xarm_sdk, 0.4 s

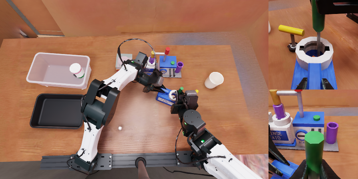R 284 -169 162, 96 2 -29, 2 -100 -3, 13. L 323 -108 105, -40 -85 -34, -90 43 0, 14. Camera 68 36 801, 35 0 -94, -3 -100 -1
right.set_servo_cartesian([284.4, -168.6, 162.5, -173.2, -73.1, -5.7])
right.set_gripper_position(119)
left.set_servo_cartesian([322.9, -108.1, 105.5, 179.7, -69.9, -115.1])
left.set_gripper_position(127)

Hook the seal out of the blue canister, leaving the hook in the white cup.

right.set_servo_cartesian([289.4, -166.7, 205.0, -170.3, -75.2, -8.2])
right.set_gripper_position(0)
left.set_servo_cartesian([323.7, -108.0, 105.8, 178.9, -69.8, -114.7])
left.set_gripper_position(0)
